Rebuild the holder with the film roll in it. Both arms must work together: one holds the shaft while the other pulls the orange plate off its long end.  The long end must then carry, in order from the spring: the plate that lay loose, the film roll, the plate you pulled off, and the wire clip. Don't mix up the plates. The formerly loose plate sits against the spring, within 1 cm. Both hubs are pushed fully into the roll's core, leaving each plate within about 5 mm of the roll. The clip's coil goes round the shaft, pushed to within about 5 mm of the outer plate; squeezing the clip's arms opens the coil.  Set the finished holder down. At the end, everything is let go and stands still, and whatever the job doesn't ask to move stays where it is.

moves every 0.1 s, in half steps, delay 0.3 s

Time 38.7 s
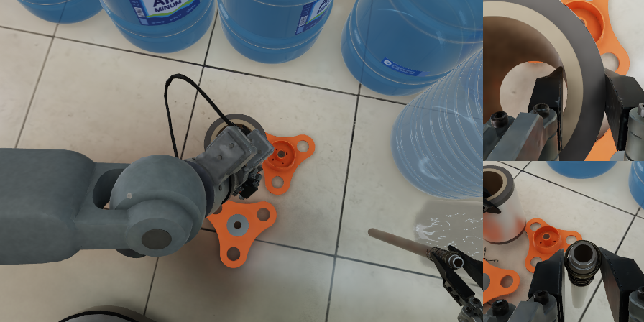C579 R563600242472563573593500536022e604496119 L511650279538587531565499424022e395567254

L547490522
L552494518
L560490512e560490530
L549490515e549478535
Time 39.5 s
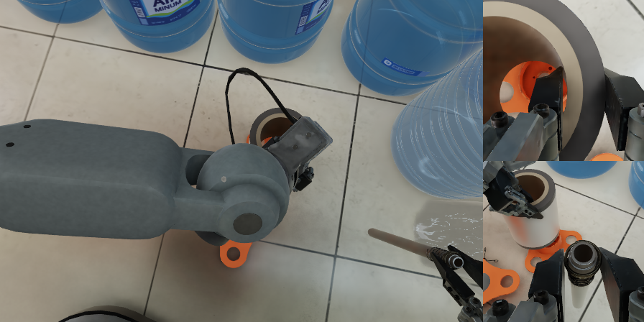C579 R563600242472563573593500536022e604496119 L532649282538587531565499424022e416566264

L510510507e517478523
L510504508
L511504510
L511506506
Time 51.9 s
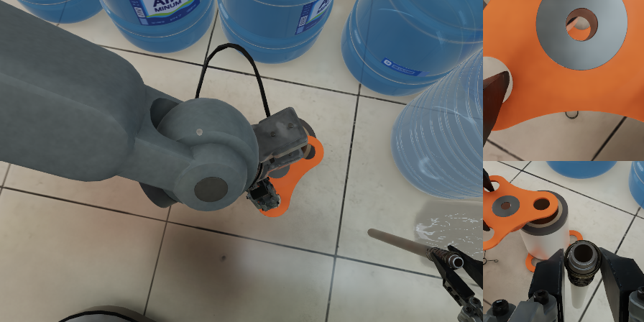C579 R563600242472563573593500536022e604496119 L514645274524597509540499408087e420527286

L516494541
L508506527
L506512513e528482503
L503514507e530476504
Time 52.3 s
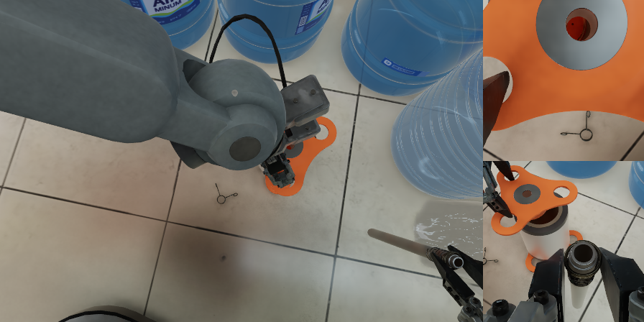C579 R563600242472563573593500536022e604496119 L519644282525596510541499409087e427522288

L503510512
L504510514
L504512509
L502514505e524486500
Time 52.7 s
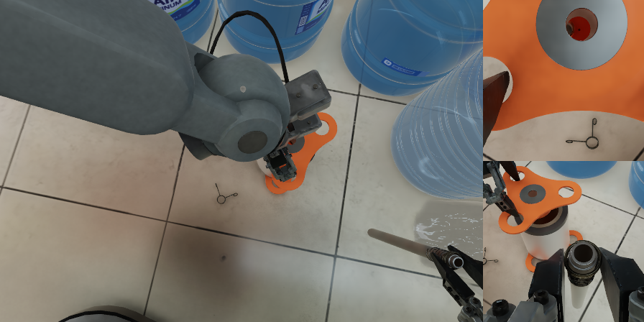C579 R563600242472563573593500536022e604496119 L520647284525596510541499409087e432520288

L502508504e522484501
L501498508
L501494508
L502496504
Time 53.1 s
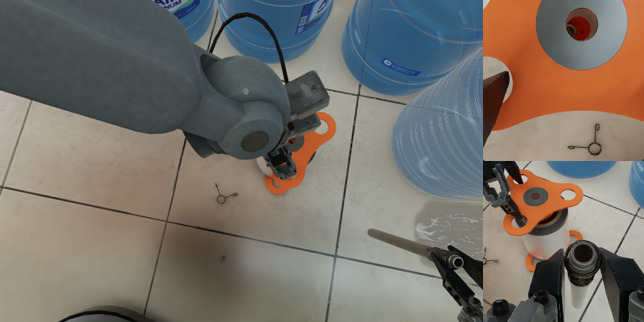C579 R563600242472563573593500536022e604496119 L521650285524596510541499409087e435519288

L502496504
hold
hold
hold
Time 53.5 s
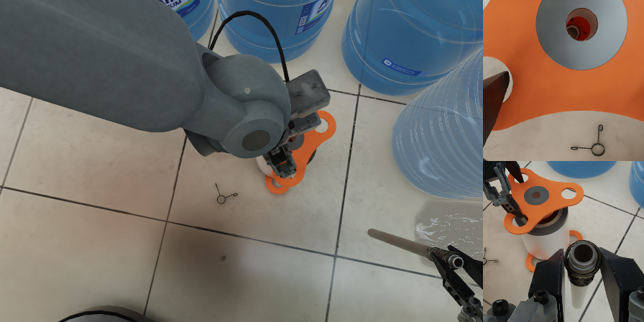C579 R563600242472563573593500536022e604496119 L521650286524596510541499409087e436518288

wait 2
L504500498498498496490
L504502498499498494490
L502508499
L499516494e513500499
L500520496e519500498
L498522501
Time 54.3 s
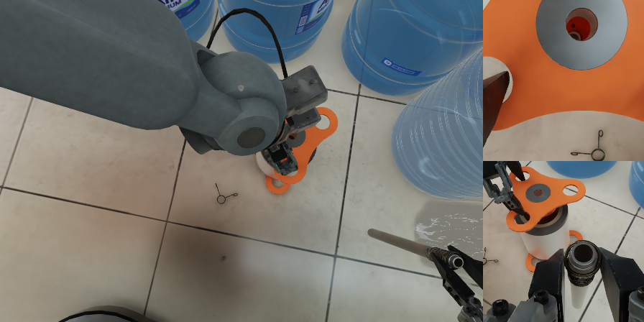C579 R563600242472563573593500536022e604496119 L522649287527596511542498409087e435518288

L500520504
L497522499
L499520498
L499516498
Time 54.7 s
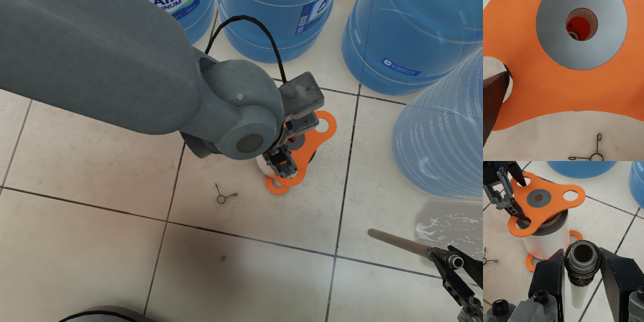C579 R563600242472563573593500536022e604496119 L522653287527596510542498409087e437519288

L499514498
L499516498
L499518498
L499512498
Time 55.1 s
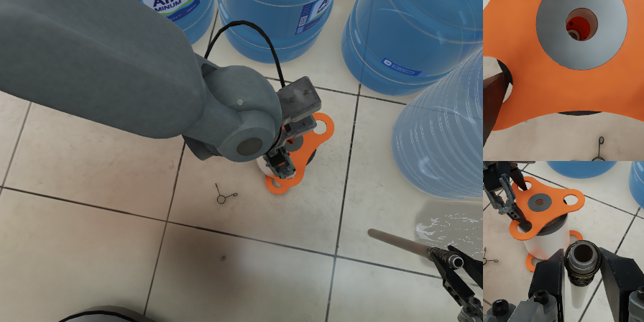C579 R563600242472563573593500536022e604496119 L522656287527596510542498409087e438521288

L499506498
L499504498
L501504497
hold
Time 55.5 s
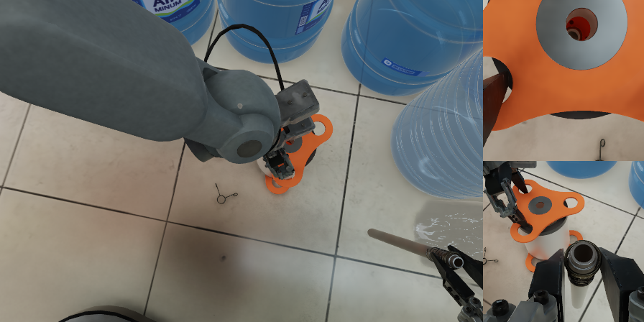C579 R563600242472563573593500536022e604496119 L522658287527596510542498409087e438522288

hold
hold
hold
L500500500500500500514
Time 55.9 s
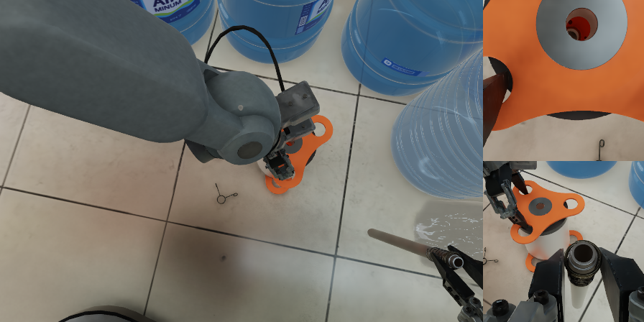C579 R563600242472563573593500536022e604496119 L522658286527596510541498409087e438522287

L500500500500500500511
L500500500500500500509
hold
hold
hold
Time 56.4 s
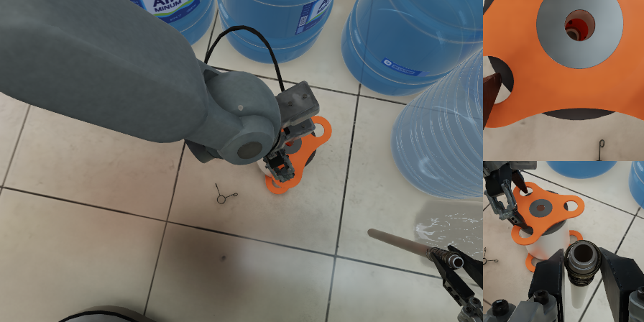C579 R563600242472563573593500536022e604496119 L522658286527596510542498409095e438522287

hold
L485474491503496497500
L473450484504492494500
L477450478502494495500
R482500523497500499490 L470470468507490490490
R464498547495500498490 L453488460510484489490
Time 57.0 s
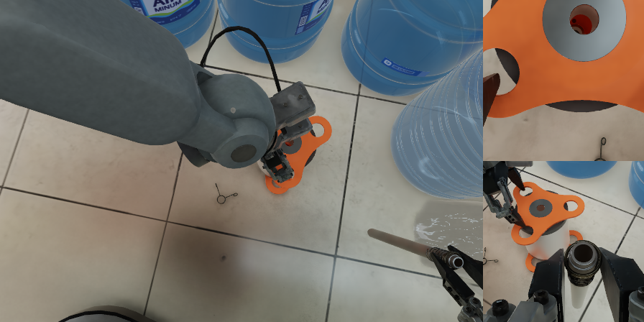C579 R563600242472563573593500536022e604496119 L519655286528595513544499410097e436521288

R451488562 L436502446507484490492
R454488563499498498490 L439502442506484489491e437534487
R456492562 L437500447508482490492e436538485
R456488564499500498490 L439500444508482490494
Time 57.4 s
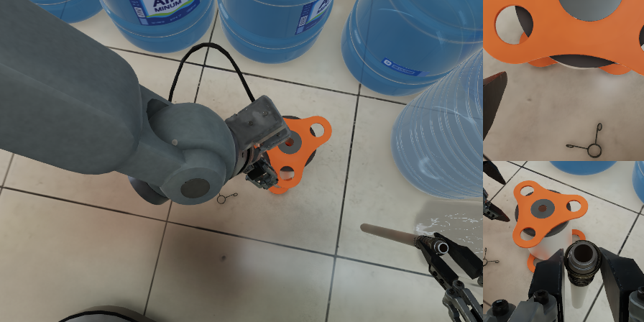C579 R559601247473565571593500536022e606503122 L512650282533592522552502415089e425520288

R457490561 L450510448508484488493
R458490563497500499490 L452522456508484488494
R460494562 L451528461507482490500
R463492563499500498490 L465548472507482490500
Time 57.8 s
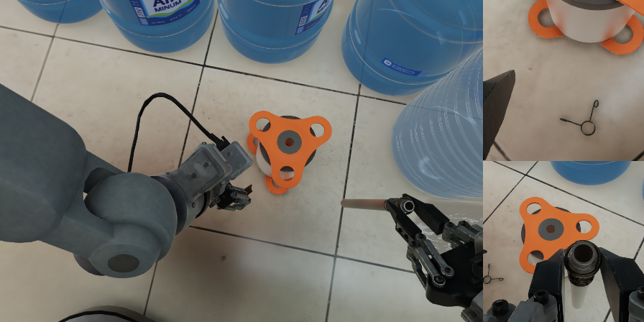C579 R551600258473567569593500536022e608517129 L502649275537587533562503422081e415526285

R460494562497500497490 L484568483508484490500
R460492562 L486578493509484491500
R463492563497500499490e498530589 L488578497508484494500e505582458
R464496560e498516593 L491578500508484494500e500584452
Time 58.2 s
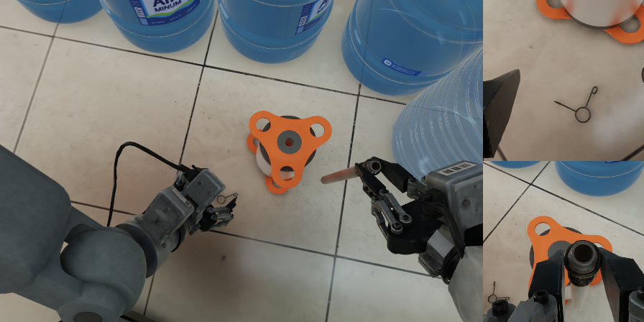C579 R542600269474569567593500537022e609532141 L494654269540581543572502430075e412537282

R465494562498500495490 L496578502509484491500
R468504550 L495574502509484491500
R475510542497500499490 L494566505508486494500e493568442
R485516531e500486553 L494556505506490495500e483560442
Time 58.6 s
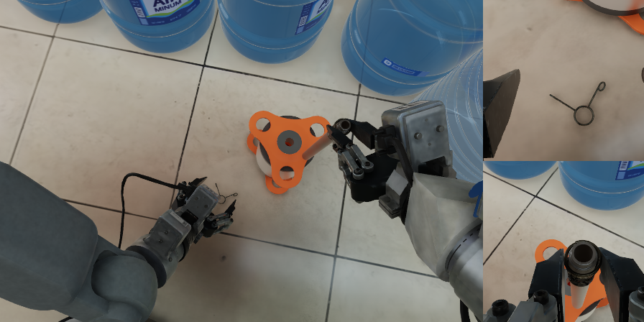C579 R533598282474571565593500536022e607541160 L493671267540574554580501440075e414555273

R490510526e502478548 L491546504505490496500
R494506520 L495536502505492496500
R496514511 L501518502e483526468
R498518505e505478520 L499506503e471516474
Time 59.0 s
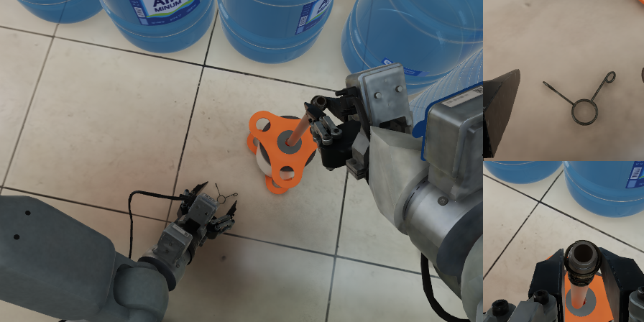C579 R527600290474572564593500537022e606542172 L493683267539569561584499446075e414567263

R502520504e507468521 L493502503
R505516502
R507516501
R503516501e505478515 Le479508483
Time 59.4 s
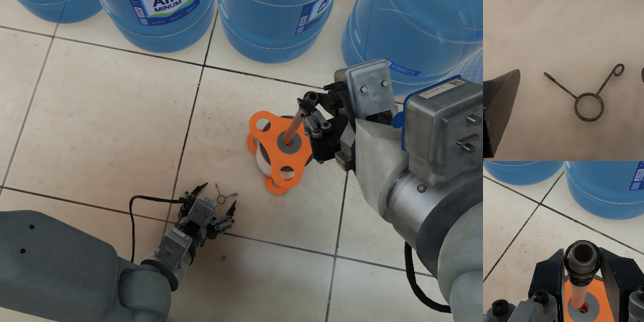C579 R525602291474572564593501536022e606539176 L493686268539568563586499448075e412572257

R503516501e505472520 Le476510480
R505508502
R504502505
R502498504
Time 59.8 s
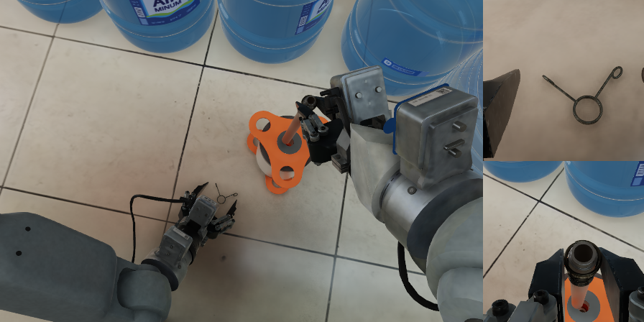C579 R526606291474572564593500537022e607535179 L493686268539567563586499448075e410572256

hold
hold
hold
hold
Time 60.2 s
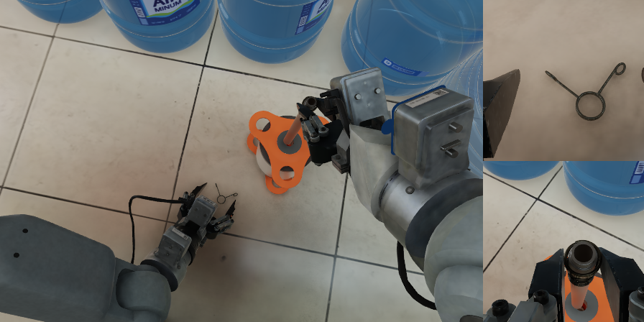C579 R526607291475573564593500537022e607533180 L492686268539568563586499449075e409573255

hold
hold
R504502500
R507504501
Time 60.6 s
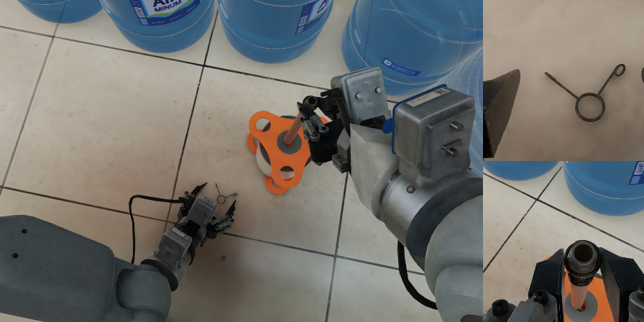C579 R526606292475572564593500536022e607533180 L492686268539568563586499449075e409573255

R507508501e502480510
R504510500e504476514
R504508498
hold
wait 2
